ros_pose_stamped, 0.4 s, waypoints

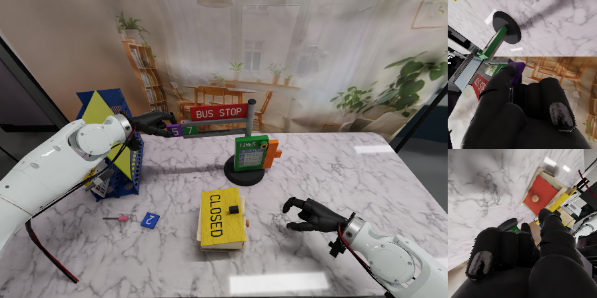R 339 -207 125, -3 97 -24, -98 2 17, 38, tips 13 -113 201, 16 -163 199, -3 -121 122, 12 -123 89, 27 -118 103. L 591 158 258, 0 -86 -52, 100 5 -7, 7, tips -3 132 209, -14 146 195, -22 118 121, -8 119 114, 8 117 107. Camera 90 -12 704, 68 0 -73, 0 -100 0
right_pose: {position: {x: 0.3388, y: -0.2074, z: 0.1249}, orientation: {x: -0.513, y: 0.597, z: 0.478, w: 0.388}}
right_gripper: {position: 0.0376}
right_thumb: {thumb_x: 0.0125, thumb_y: -0.1132, thumb_z: 0.2009}
right_index: {index_x: 0.0163, index_y: -0.1630, index_z: 0.1991}
right_middle: {middle_x: -0.0027, middle_y: -0.1213, middle_z: 0.1216}
right_ring: {ring_x: 0.0122, ring_y: -0.1229, ring_z: 0.0888}
right_little: {little_x: 0.0274, little_y: -0.1185, little_z: 0.1030}
left_pose: {position: {x: 0.5908, y: 0.1578, z: 0.2578}, orientation: {x: 0.589, y: 0.641, z: -0.361, w: 0.334}}
left_gripper: {position: 0.0071}
left_thumb: {thumb_x: -0.0034, thumb_y: 0.1322, thumb_z: 0.2095}
left_index: {index_x: -0.0143, index_y: 0.1456, index_z: 0.1951}
left_middle: {middle_x: -0.0221, middle_y: 0.1181, middle_z: 0.1207}
left_ring: {ring_x: -0.0079, ring_y: 0.1186, ring_z: 0.1139}
left_little: {little_x: 0.0075, little_y: 0.1166, little_z: 0.1067}

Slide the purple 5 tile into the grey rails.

right_pose: {position: {x: 0.3389, y: -0.2079, z: 0.1245}, orientation: {x: -0.516, y: 0.599, z: 0.475, w: 0.386}}
right_gripper: {position: 0.0403}
right_thumb: {thumb_x: 0.0134, thumb_y: -0.1137, thumb_z: 0.2004}
right_index: {index_x: 0.0167, index_y: -0.1621, index_z: 0.1987}
left_pose: {position: {x: 0.5911, y: 0.1490, z: 0.2580}, orientation: {x: 0.590, y: 0.640, z: -0.361, w: 0.334}}
left_gripper: {position: 0.0000}
left_thumb: {thumb_x: -0.0035, thumb_y: 0.1322, thumb_z: 0.2095}
left_index: {index_x: -0.0143, index_y: 0.1457, index_z: 0.1951}
left_middle: {middle_x: -0.0221, middle_y: 0.1182, middle_z: 0.1206}
